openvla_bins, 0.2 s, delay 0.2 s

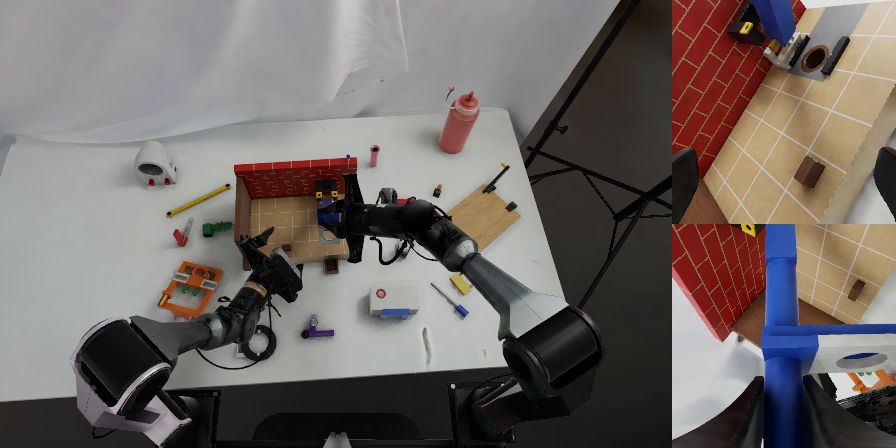R -20 -15 808, -73 -7 68, 6 98 16, 20. L -115 58 898, 30 -55 78, 56 77 32, 100. Camera 940, -1 -42 -91

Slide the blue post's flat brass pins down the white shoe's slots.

128 125 132 127 129 128 0 128 128 128 128 128 128 255
